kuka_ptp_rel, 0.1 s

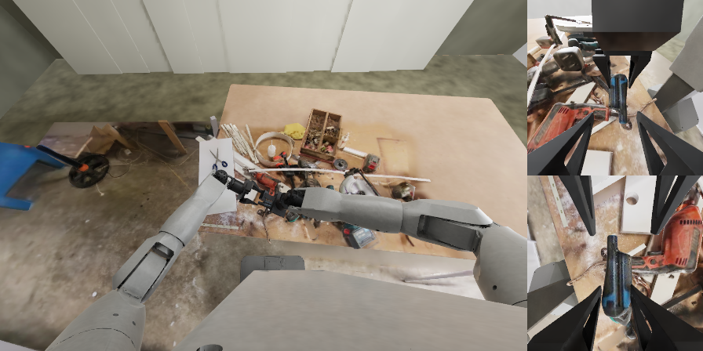R joints -41 -37 92 97 -47 -45 -3, 395 15 133, 14 35 -93, 93 -36 0, 42. L joints 13 29 -35 -71 3 -20 80, 434 91 153, -31 -82 -47, -93 36 -1, 65. Torso joints -30. Base. Camera 163 58 949, 44 1 -90, 0 -100 -1

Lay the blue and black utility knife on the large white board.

R: GRIP(27.1)
L: PTP_REL {A1 -0.18, A2 -0.59, A3 -0.46, A4 0.23, A5 -0.54, A6 0.00, A7 -0.62}
L: GRIP(63.7)
